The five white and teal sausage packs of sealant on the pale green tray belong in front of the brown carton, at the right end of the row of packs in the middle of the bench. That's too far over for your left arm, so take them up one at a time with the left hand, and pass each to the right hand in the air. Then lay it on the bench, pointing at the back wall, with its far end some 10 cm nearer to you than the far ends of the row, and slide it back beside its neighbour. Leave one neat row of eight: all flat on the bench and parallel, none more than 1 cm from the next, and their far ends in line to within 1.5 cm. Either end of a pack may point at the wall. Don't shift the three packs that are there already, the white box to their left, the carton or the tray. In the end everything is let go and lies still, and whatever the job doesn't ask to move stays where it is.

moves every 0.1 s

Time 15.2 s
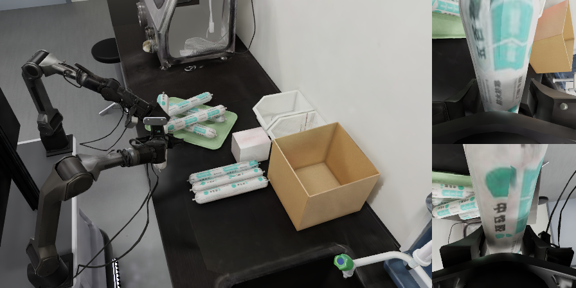C544 R450718480491551586400492495039 L454708491582556488547423456060

R500496500 L497506501501501502524
R499490502 L495515501502501505505
R499488503503499501490 L487514503503501507500
R499488503503500501490 L479512504503501508500
R502490499501501501490 L470505506502500508500
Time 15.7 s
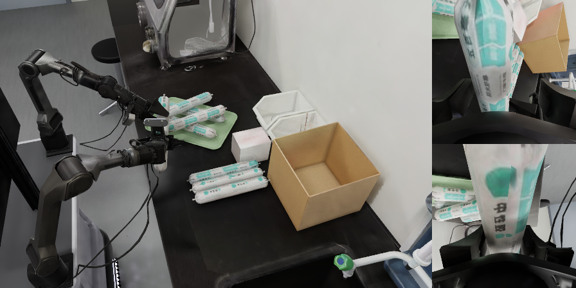C544 R450719480492552585400492495039 L451704491582556488546422457075

R504492496499503502490 L465501508500499508500
R510495489495507504490 L471503510497496509500
R515497483492510505490 L480507511494493510500
R521496477490515506490 L491520513491490513500
R526493474489517505490 L500526515489487514500
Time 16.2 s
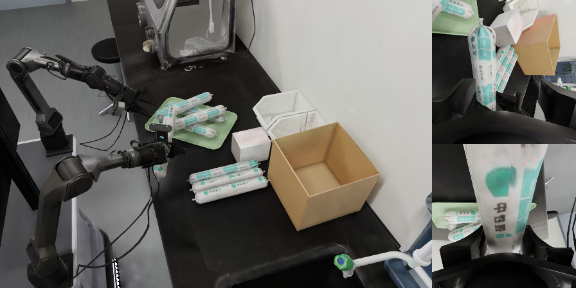C544 R453726473495565576402484507039 L444695493583554489549418470075

R528490472490519504490 L505528516488486514500
R530487472490520502490 L507531516487486515500
R531486472491521501490 L508537516487486516500
R532486472492522499490 L508539516487485516500
R534486470493523498490 L507538516487485516500
